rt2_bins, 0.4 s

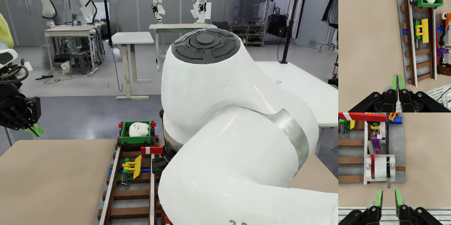R 295 -64 205, 45 2 -89, 6 -100 1, 20. L 450 314 239, 21 -40 -89, -1 -91 41, 0. Camera -108 -34 557, 90 1 -43, 1 -100 -1

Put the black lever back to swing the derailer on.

0 135 128 114 130 130 128 194 128 128 128 128 128 128 255
